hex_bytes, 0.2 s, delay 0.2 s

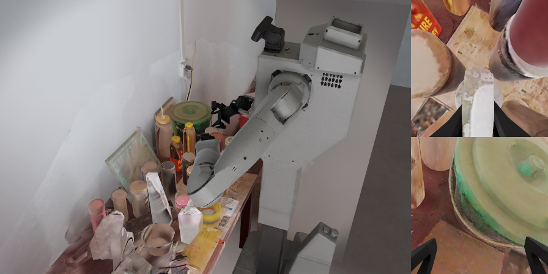R 41 1186 1897, -73 63 27, 3 -37 93, 89. L -2 1205 1563, -7 84 54, 99 0 12, 25. Camera 1373, 0 56 83, 100 0 0

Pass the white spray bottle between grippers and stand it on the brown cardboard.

80080080080080080001F849825758800800800E82
